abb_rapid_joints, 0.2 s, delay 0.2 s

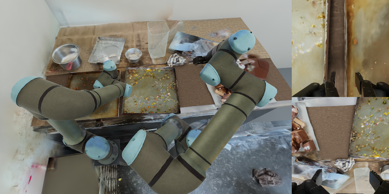R joints 44 -128 112 -96 -71 -41, 369 -335 713, 47 -1 -88, 1 100 -1, 88. L joints 64 -80 127 -138 -90 -25, 453 198 332, 0 0 -100, 1 100 0, 39. Camera -133 1 1321, 46 -1 -89, -6 -100 -2
T_ROB_R: MoveAbsJ [44.1,-127.7,111.7,-95.9,-71.1,-41.0], vmax, fine, tool0;
T_ROB_R: g_MoveTo 87.6;
T_ROB_L: MoveAbsJ [64.2,-80.1,127.1,-137.8,-90.5,-24.7], vmax, fine, tool0;
T_ROB_L: g_MoveTo 38.9;

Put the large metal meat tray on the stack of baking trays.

T_ROB_L: MoveAbsJ [64.2,-77.7,128.3,-141.3,-90.5,-24.7], vmax, fine, tool0;
T_ROB_L: g_MoveTo 0.2;
